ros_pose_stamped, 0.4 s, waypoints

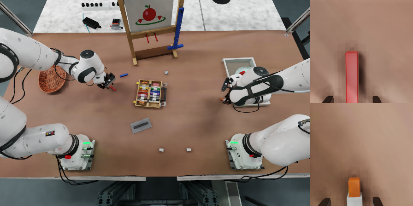R 310 -481 29, 0 1 -100, 88 -47 0, 48. L 443 381 15, 0 0 -100, -78 63 0, 45. Camera -58 18 928, 36 1 -93, 0 -100 -1
right_pose: {position: {x: 0.3100, y: -0.4814, z: 0.0290}, orientation: {x: -0.857, y: -0.516, z: -0.003, w: 0.004}}
right_gripper: {position: 0.0476}
left_pose: {position: {x: 0.4430, y: 0.3809, z: 0.0153}, orientation: {x: 0.430, y: -0.903, z: 0.001, w: 0.002}}
left_gripper: {position: 0.0447}

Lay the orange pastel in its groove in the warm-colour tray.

right_pose: {position: {x: 0.3110, y: -0.4836, z: 0.0258}, orientation: {x: -0.856, y: -0.517, z: -0.001, w: 0.000}}
right_gripper: {position: 0.0479}
left_pose: {position: {x: 0.4430, y: 0.3809, z: 0.0154}, orientation: {x: 0.431, y: -0.902, z: 0.000, w: 0.002}}
left_gripper: {position: 0.0442}
